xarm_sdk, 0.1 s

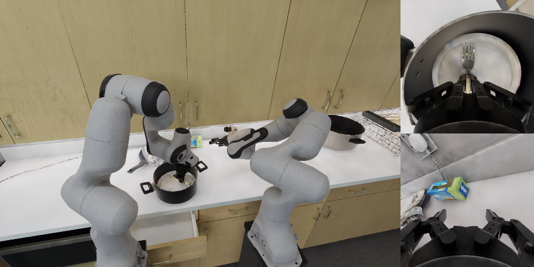R 665 -235 76, 63 53 -58, 25 -84 -49, 85. L 398 26 56, 5 5 -100, -74 67 0, 9. Camera -451 86 889, 83 -16 -53, -19 -98 0
right.set_servo_cartesian([665.5, -235.0, 75.5, -139.6, -40.9, -12.5])
right.set_gripper_position(847)
left.set_servo_cartesian([397.7, 26.5, 55.9, -180.0, 4.1, -131.9])
left.set_gripper_position(86)

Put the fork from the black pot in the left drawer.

right.set_servo_cartesian([665.7, -235.1, 75.5, -139.6, -40.9, -12.5])
right.set_gripper_position(848)
left.set_servo_cartesian([395.6, 26.7, 61.1, -180.0, 4.0, -131.9])
left.set_gripper_position(0)
